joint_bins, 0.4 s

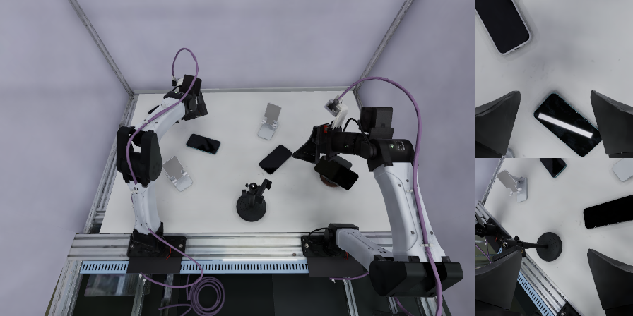R joints -1 60 67 -53 -48 -3, 234 -187 268, 48 73 -48, 54 -68 -50, 89. L joints -15 121 101 -36 -26 -27, 511 229 109, 61 29 -74, 37 -93 -6, 90. Camera -127 5 847, 50 2 -87, 0 -100 -2

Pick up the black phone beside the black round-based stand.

104 136 116 149 116 139 254 111 123 119 131 137 137 255
